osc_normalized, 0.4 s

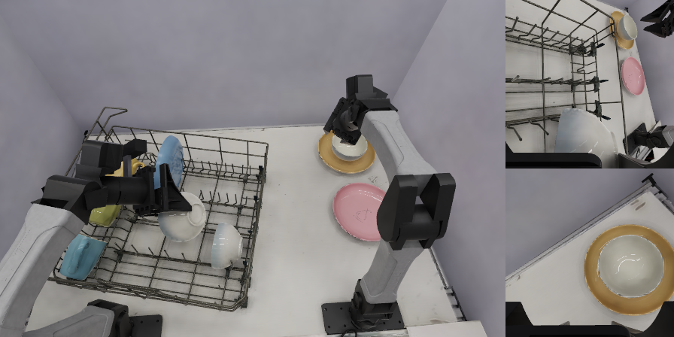R 466 -301 167, 60 -9 -79, -47 -84 -26, 48. L 213 132 234, 33 -69 -65, -24 -73 64, 61. Camera -105 -21 844, 57 -3 -82, -6 -100 0

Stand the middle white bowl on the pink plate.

[-0.072, 0.266, 0.043, 0.105, 0.050, 0.184, -0.29, -0.006, 0.012, 0.072, 0.312, -0.221, -0.271, 0.43]
